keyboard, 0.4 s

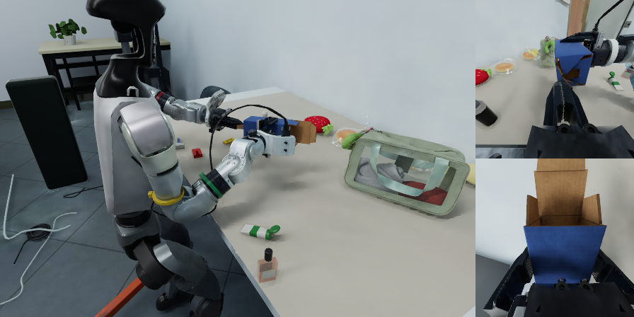R 106 337 730, 53 10 84, 2 99 -13, 67. L 11 346 796, 90 7 -44, -44 -2 -90, 0. Camera 483, 0 50 86, 100 0 0

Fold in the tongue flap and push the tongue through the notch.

R> s1 x37 L> d14 r3 s18
